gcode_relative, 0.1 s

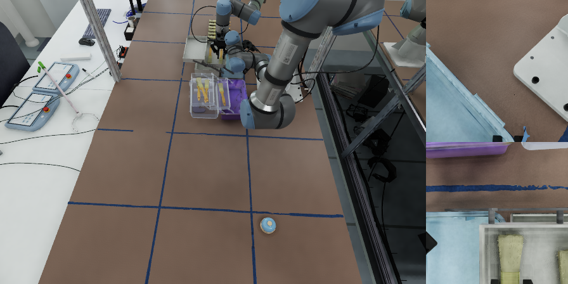R 350 -127 101, 0 -1 -100, 100 -3 0, 28. L 208 -54 56, -32 -30 -90, -69 72 0, 16. Camera 380 1118 1009, 0 -56 -83, -100 -3 2

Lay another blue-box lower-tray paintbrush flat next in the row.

T1 G91 G1 X0.0 Y-0.2 Z-0.5 A0.0 B0.0 C0.0 S27.4
T2 G91 G1 X0.0 Y0.0 Z0.0 A0.0 B0.0 C0.0 S0.0
